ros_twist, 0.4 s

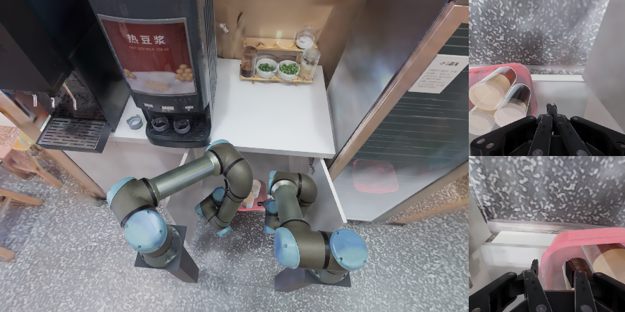R 468 -164 124, 41 2 -91, -6 100 0, 45. L 444 130 255, 36 1 -93, -1 100 0, 1. Camera -191 33 1799, 52 3 -85, 8 -100 2

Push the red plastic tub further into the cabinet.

right_twist: {linear: {x: -0.136, y: 0.130, z: -0.067}, angular: {x: 0.00, y: 0.10, z: -0.09}}
right_gripper: {position: 0.081}
left_twist: {linear: {x: -0.038, y: 0.023, z: 0.276}, angular: {x: -0.01, y: 0.19, z: 0.00}}
left_gripper: {position: 0.000}
